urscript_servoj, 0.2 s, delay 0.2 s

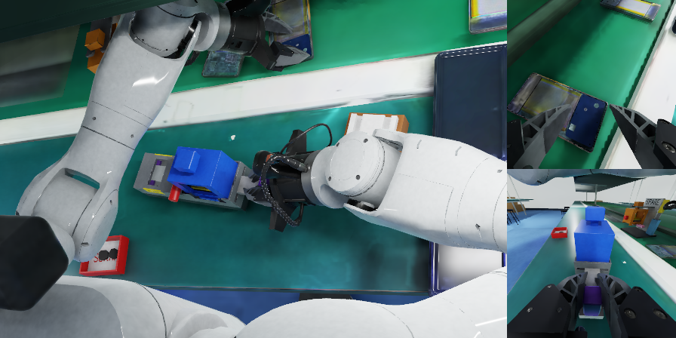R joints -46 -46 0 -105 41 2 13, 295 103 50, 10 91 -41, 99 -11 1, 18. L joints 50 -71 -58 -67 16 47 -59, 562 88 27, 31 -41 -86, -82 -58 -2, 61. Camera 19 -339 817, 32 48 -82, 17 -88 -45
servoj([-0.7981, -0.8071, 0.0073, -1.8365, 0.7214, 0.0264, 0.2286]) # right
rq_move(196) # right
servoj([0.8780, -1.2440, -1.0110, -1.1711, 0.2840, 0.8217, -1.0214]) # left
rq_move(57) # left

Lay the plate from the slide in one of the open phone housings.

rq_move(255) # right
servoj([0.9374, -1.2094, -1.0877, -1.2714, 0.2352, 0.7862, -1.0145]) # left
rq_move(26) # left
